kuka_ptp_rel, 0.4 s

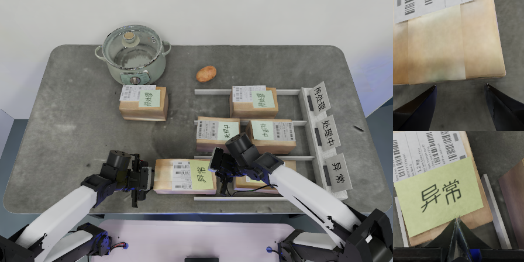R joints 39 80 52 -33 -16 -32, 231 -57 102, 15 51 -85, 96 -27 1, 0. L joints -21 65 25 -21 21 70, 212 157 44, 27 -50 -82, -95 1 -32, 50. Camera -15 0 902, 44 1 -90, 3 -100 0

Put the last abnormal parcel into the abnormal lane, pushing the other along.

R: PTP_REL {A1 -0.04, A2 0.03, A3 0.58, A4 -0.67, A5 0.00, A6 -0.04}
L: PTP_REL {A1 -16.21, A2 9.62, A3 5.07, A4 7.93, A5 -8.76, A6 -13.99}
L: GRIP(50.2)
